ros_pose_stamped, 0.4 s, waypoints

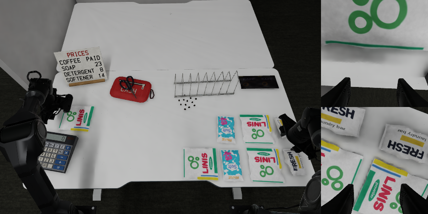R 258 -471 143, 7 -21 -98, -94 -33 0, 51. L 430 499 58, 3 30 -95, -100 2 -3, 52. Camera 14 -7 861, 48 2 -88, 0 -100 -2
right_pose: {position: {x: 0.2582, y: -0.4705, z: 0.1431}, orientation: {x: 0.812, y: -0.573, z: 0.089, w: 0.065}}
right_gripper: {position: 0.0514}
left_pose: {position: {x: 0.4304, y: 0.4985, z: 0.0576}, orientation: {x: -0.693, y: 0.705, z: 0.095, w: 0.116}}
left_gripper: {position: 0.0518}

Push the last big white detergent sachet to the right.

right_pose: {position: {x: 0.2577, y: -0.4703, z: 0.1427}, orientation: {x: 0.810, y: -0.575, z: 0.090, w: 0.069}}
right_gripper: {position: 0.0520}
left_pose: {position: {x: 0.4349, y: 0.4964, z: 0.0554}, orientation: {x: -0.677, y: 0.723, z: 0.095, w: 0.099}}
